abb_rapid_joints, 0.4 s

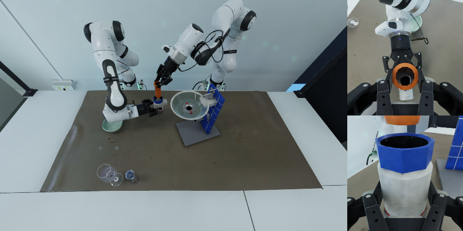R joints -6 18 12 -121 65 89 -141, 422 -109 142, -45 87 -20, 89 46 0, 66. L joints -73 -8 19 -116 -17 145 31, 418 -104 331, 22 -58 -78, -94 -35 -1, 44. Camera 1044 -33 878, -59 3 -81, 2 100 2
T_ROB_R: MoveAbsJ [-6.4,17.6,12.4,-121.5,65.4,88.6,-140.7], vmax, fine, tool0;
T_ROB_R: g_MoveTo 66.4;
T_ROB_L: MoveAbsJ [-73.0,-8.0,18.6,-116.3,-17.4,144.8,31.3], vmax, fine, tool0;
T_ROB_L: g_MoveTo 43.8;

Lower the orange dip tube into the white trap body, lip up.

T_ROB_R: g_MoveTo 26.4;
T_ROB_L: MoveAbsJ [-73.6,-6.8,19.2,-115.2,-18.2,145.0,31.9], vmax, fine, tool0;
T_ROB_L: g_MoveTo 3.6;
